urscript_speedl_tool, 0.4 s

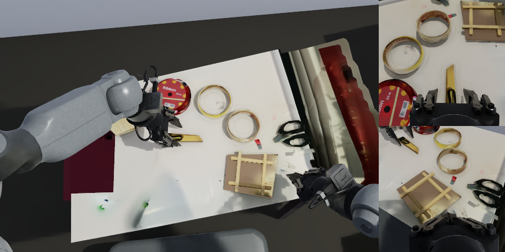R 251 1066 263, -36 84 41, 75 -1 66, 0. L -28 1100 384, 46 89 0, -4 2 -100, 54. Camera 1124, 0 94 35, 100 0 0

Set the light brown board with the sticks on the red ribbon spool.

speedl(in_tool([-0.006, 0.000, 0.013, 0.00, 0.00, 0.00]), a=5) # right
rq_move(255) # right
speedl(in_tool([0.104, 0.031, -0.010, 0.17, -0.08, 0.54]), a=5) # left
rq_move(0) # left
